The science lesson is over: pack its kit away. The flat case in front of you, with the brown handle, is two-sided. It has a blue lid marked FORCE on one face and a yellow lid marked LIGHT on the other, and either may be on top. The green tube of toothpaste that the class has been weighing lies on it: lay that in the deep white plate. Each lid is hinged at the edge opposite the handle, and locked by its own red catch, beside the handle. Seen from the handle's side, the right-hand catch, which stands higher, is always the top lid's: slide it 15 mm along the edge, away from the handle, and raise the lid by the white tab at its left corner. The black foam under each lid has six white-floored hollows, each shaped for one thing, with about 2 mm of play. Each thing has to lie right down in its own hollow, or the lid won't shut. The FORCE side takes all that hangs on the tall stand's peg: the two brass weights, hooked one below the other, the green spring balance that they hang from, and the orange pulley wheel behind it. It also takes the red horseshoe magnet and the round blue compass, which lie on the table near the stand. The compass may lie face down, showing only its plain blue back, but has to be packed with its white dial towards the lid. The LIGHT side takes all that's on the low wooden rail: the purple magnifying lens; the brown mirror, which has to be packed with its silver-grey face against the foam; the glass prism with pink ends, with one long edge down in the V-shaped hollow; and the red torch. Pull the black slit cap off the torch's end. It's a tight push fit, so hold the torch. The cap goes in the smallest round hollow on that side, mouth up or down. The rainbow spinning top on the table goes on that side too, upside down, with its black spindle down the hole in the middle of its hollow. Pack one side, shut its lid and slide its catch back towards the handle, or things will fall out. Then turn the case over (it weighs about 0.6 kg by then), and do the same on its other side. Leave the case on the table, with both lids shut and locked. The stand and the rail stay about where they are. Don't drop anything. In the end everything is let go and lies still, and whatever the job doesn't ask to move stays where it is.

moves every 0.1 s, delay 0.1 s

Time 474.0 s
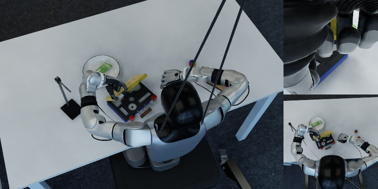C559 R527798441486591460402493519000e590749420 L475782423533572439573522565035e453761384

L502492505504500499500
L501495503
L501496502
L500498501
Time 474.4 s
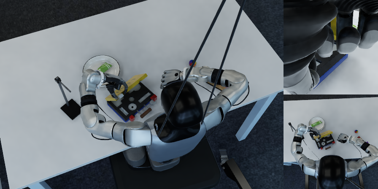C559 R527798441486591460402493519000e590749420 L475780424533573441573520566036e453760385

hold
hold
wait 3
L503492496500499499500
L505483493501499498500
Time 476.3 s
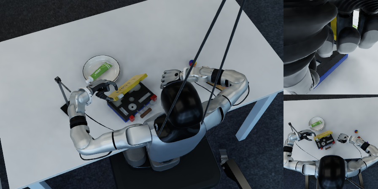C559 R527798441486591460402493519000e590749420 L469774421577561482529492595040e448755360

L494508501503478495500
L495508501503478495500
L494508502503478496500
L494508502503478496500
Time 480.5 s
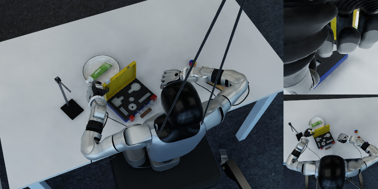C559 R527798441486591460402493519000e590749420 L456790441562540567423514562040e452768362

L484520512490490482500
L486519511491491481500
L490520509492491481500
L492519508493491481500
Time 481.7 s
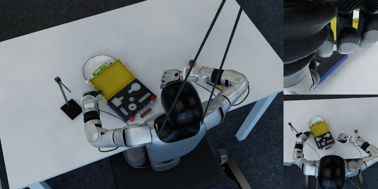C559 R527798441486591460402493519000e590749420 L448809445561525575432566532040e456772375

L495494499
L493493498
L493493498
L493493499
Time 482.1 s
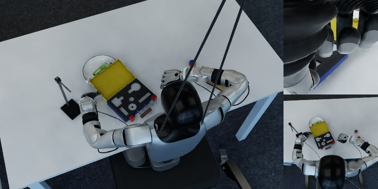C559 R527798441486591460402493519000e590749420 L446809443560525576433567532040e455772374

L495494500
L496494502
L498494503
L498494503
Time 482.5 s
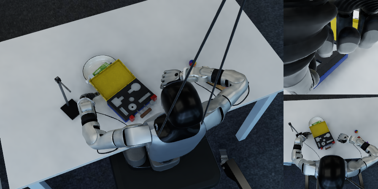C559 R527798441486591460402493519000e590749420 L445809442561524576433567532040e455771373

L498494503
L498494503
L499494503
L500495503
L500497502
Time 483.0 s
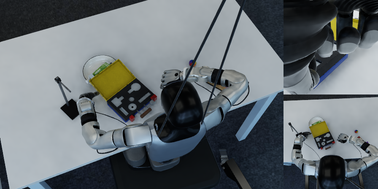C559 R527798441486591460402493519000e590749420 L444808442560524576433566533040e454771373

L501498501
L500499501
hold
hold
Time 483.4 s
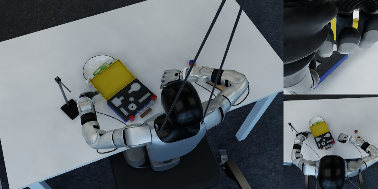C559 R527798441486591460402493519000e590749420 L445807443561523576433566533040e454771373

hold
hold
R498500503502504499540 L509490495502503503491
R495499507505509498540 L519479490506507505491
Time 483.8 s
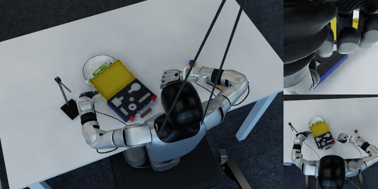C559 R527798441486591461402493520006e589749420 L445807443561523576433566534040e454771372

R493498509507512498540 L526471489509510506495
R494497511507515499528 L530467493511511506500
R495497512507516499518 L531466494512512507500
R496497511506514499507 L527472495510510506500
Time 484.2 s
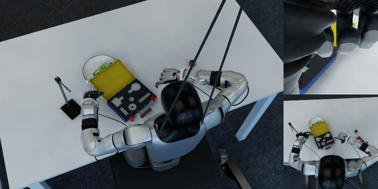C559 R525797444482593468406493533056e589750420 L452799439567521571433558546035e453771365

R497496512506515499500 L527473496511511507500
R499494515507517499500 L530473496512512507500
R500495512506514499500 L524479497510510506500
R502494513506515500500 L526479498511511507500
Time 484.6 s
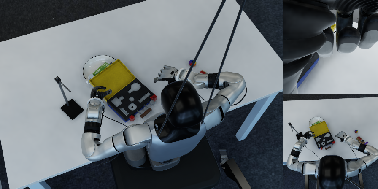C559 R524796447479595477412492547059e588751421 L461791437574519565435547560035e453770360

R504493515506518500500 L528478499512512508500
R503494512505513500500 L521484498509509507500
R506493513505515501500 L523486500509510507500
R508492516505517501500 L526488500510511508500
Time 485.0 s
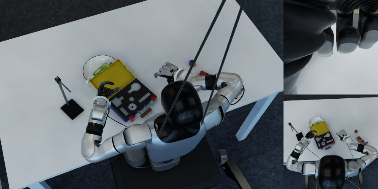C559 R524794452476596487423489563059e585753422 L471783436581517556442533574035e452769359

R511490518505521502500 L533487503513514510500
R514489519505522502500 L535487505514515510500
R518489519505522502500 L535490507514516510500
R520489518504522503500 L534493508514516510500
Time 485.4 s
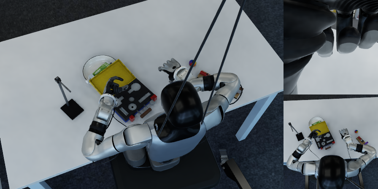C559 R528791457472596497440486579059e584754423 L481778438587519545452515586035e453770361

R525491516503522503500 L533498511514516510500e507512517
R527491516503522504500 L533501513514516510500e509513520
R531492514503522505500 L531507517513515510500
R535494513502523505500 L529511520513515511500
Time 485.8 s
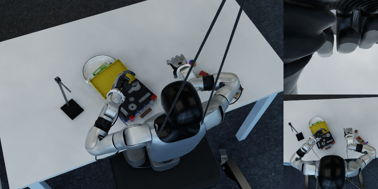C559 R536789462469595506463482591059e584754423 L493776442592522531469494595035e455773368

R539496510500523505500 L519511514508510507500
R541497508499522506500 L509509506503505504500
R543499504499521506500e518508483 L503504500
R542498502499519507500e518508482 L503500500
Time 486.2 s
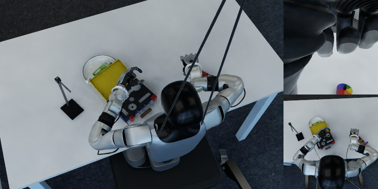C559 R550789465467593513491483598059e588755420 L498779446593527524480484597035e457774373

R529495503502513505500 L503499500
R529493502502513505500 L502499500
R532499497500513505500 L502500499
R533500496499513504500 L501500499
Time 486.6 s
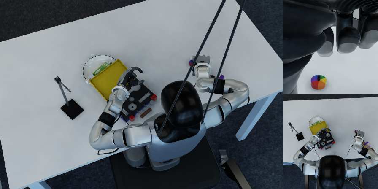C559 R562790464463591517510486598059e593757414 L498779446593527524480484597035e457775373

R532499494500512505500
R534499492499513505500
R534500491499513505500
R532497490500512505500
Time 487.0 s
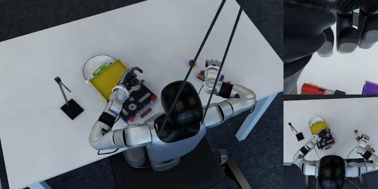C559 R574793460461590519527492596059e598758407 L499779446593527523481484597035e457775373

R533499487500512505500
R533498487500512504500
R521494495502508503500
R517494496502506501500
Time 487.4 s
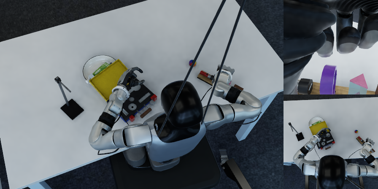C559 R585795455458588522542498591059e602758398 L499779446593527523481484597035e457775373

R517497493500506501500
R518500490499506500500
R515498493500505500500e503504487
R512499494500503500500e502505489
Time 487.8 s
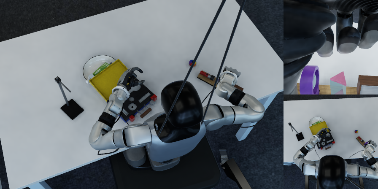C559 R590795452457587524549500587059e604758394 L499779446593527523481484597035e457775373

R511498496501503499500
R511497497501503498500
R510499496500503499500
R511500495500503499500
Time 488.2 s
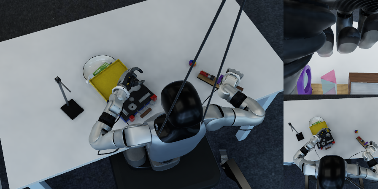C559 R593794450456586525552501585059e604760391 L499779446593527523481484597035e457775373

R510501495
R507500497
R505500499
R504499500
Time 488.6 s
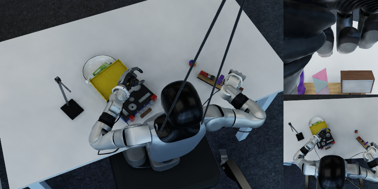C559 R595795449456586526554502584059e605760389 L499779446593527523481484597034e457775373

R504500499
R504500499
R503500499
R503500499
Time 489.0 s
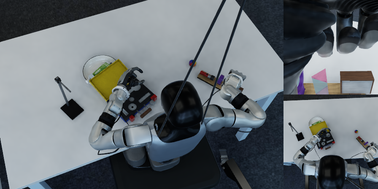C559 R595795449456586526554502584059e605760389 L499779446593527523481484597034e457775373

R502500499
hold
hold
hold
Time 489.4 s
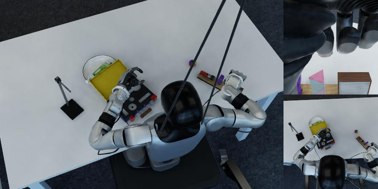C559 R596795448458587526554501584059e605760389 L499779446593527523481484597034e457775373

hold
R501503512
R502507524
R503508520
R501515511497502500500
R498517508497501501500
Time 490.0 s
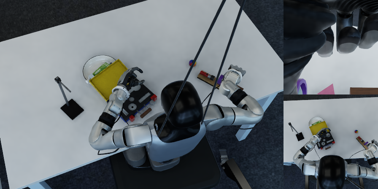C559 R596795455458586528554498584059e603761393 L499779446593527523481484597034e457775373

R495518509
R496518505
R496513503
R497510502
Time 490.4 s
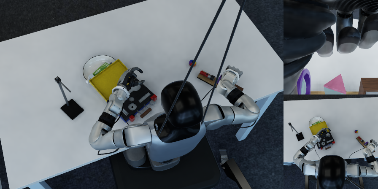C559 R594801458458587526554501584059e601764397 L499779446593527523481484597034e457775373

R496508503
R496508503
R496508503
R496508502
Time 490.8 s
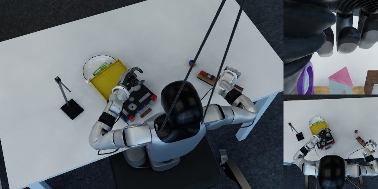C559 R593803459458587526554501584059e600766398 L499779446593527523481484597034e457775373

R495508503
R497505502
R498503501
R499500501500500500460
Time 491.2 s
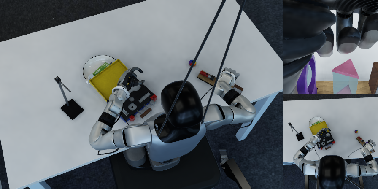C559 R592806459458587526554501584059e599767398 L499779446593527523481484597034e457775373

R498500501500500500460
R498500501500500501461
R498500501500500501460
R499500501500500501460
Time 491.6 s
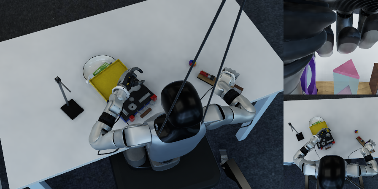C559 R592806459459587526554501584043e599767398 L499779446593527523481484597034e457775373

hold
hold
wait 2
R499495500 L506501502
R499490500 L513503504
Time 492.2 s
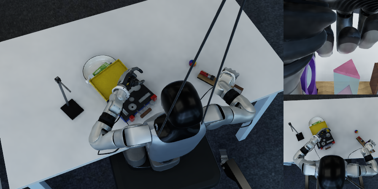C559 R592806459458587526555501584043e599767398 L499779446593527523480484597034e457775374

R499484500 L518506505
R499481500 L519507505
R498478500 L512505503
R498476499501499501490 L505504502
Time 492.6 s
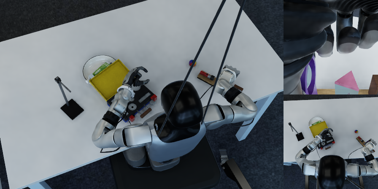C559 R592801460458587526554501584043e600765399 L505780448594526523481483597034e460777376

R490478498502496504490 L500503501
R482481497503493508490
R472487496504490512490
R467489496506487514490
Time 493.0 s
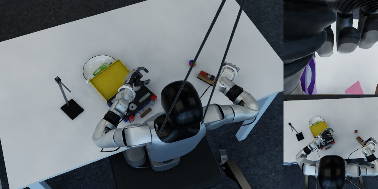C559 R588794459451583525550503587043e601762399 L505781448593527523480484597034e460777377

R462490496507486515490
R462490497508485515490
R462490497508485515490
R462491495507485515490
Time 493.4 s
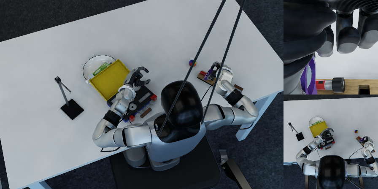C559 R575791458433571522535504594043e601766396 L505781448593527523481484597034e460777377

R462490495507485515490
R461492494507485515490
R461493494506485515490
R461493494506485515490
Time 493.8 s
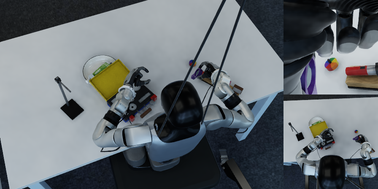C559 R562789456418555515519502598043e598772394 L505781448593527523481484597034e460777377

R461493494506484515490
R461493494507484516490
R461494493506484516490
R460494492506484516490
